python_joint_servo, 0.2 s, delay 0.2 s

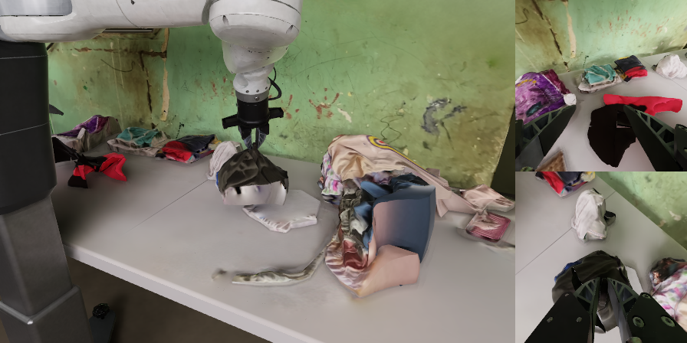R joints 2 -7 -18 -114 64 50 11, 405 -296 168, 36 17 -92, 66 -74 12, 11. L joints 101 -74 -141 -114 19 37 -82, 355 411 199, 76 -28 -58, -35 -94 -2, 80. Camera -315 -665 442, 82 41 -39, 45 -89 0
right.servo_j([0.032, -0.127, -0.308, -1.988, 1.120, 0.868, 0.188])
right.gripper.move(0.011)
left.servo_j([1.760, -1.296, -2.457, -1.993, 0.333, 0.649, -1.430])
left.gripper.move(0.080)

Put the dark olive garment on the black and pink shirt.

right.servo_j([0.089, -0.095, -0.265, -2.025, 1.117, 0.935, 0.234])
right.gripper.move(0.000)
